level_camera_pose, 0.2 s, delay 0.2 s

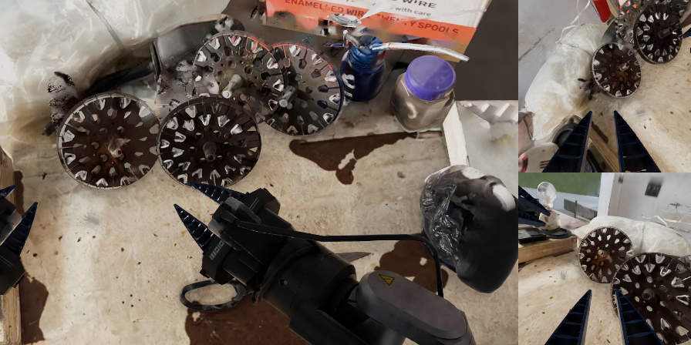R -86 737 279, -76 24 61, 58 -19 79, 30. L -286 695 259, 30 47 83, 76 41 -50, 28. Camera 825, 0 92 39, 100 0 0
R479684320424524561558481579030 L428674315530547583576541450028

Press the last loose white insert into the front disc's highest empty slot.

R464688321423537552552491585030 L428674315530547583576541450029
